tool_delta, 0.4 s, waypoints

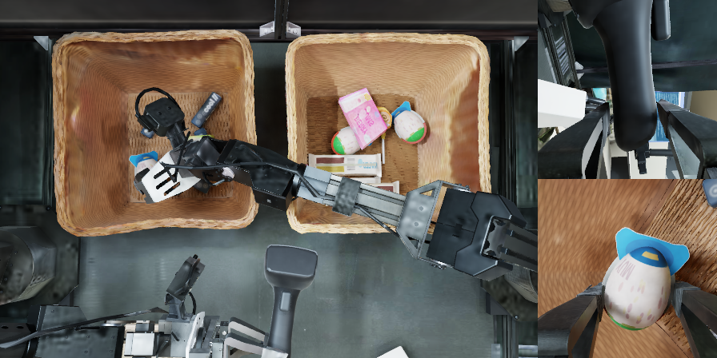R -208 741 38, -73 68 -5, 57 64 52, 47. L 12 561 -199, 100 2 -1, 2 -100 -1, 37. Camera 801, 0 100 5, 100 0 0

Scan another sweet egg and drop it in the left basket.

R507466456498499495515 L500500500500500500463
